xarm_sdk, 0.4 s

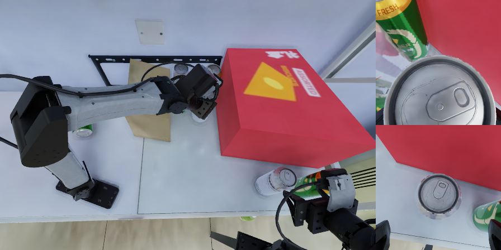R 168 -287 207, 59 32 -74, 48 -88 1, 91. L 385 36 145, 61 -26 -75, -43 -90 -4, 67. Camera 7 0 693, 44 9 -89, 32 -95 6
right.set_servo_cartesian([168.4, -286.5, 207.2, 179.3, -42.2, 29.4])
right.set_gripper_position(787)
left.set_servo_cartesian([385.2, 35.9, 145.4, -176.9, -41.5, -27.5])
left.set_gripper_position(576)

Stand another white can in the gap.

right.set_servo_cartesian([174.0, -283.9, 198.2, 179.3, -42.3, 29.0])
right.set_gripper_position(793)
left.set_servo_cartesian([409.7, 28.7, 171.1, -175.7, -48.6, -26.8])
left.set_gripper_position(217)
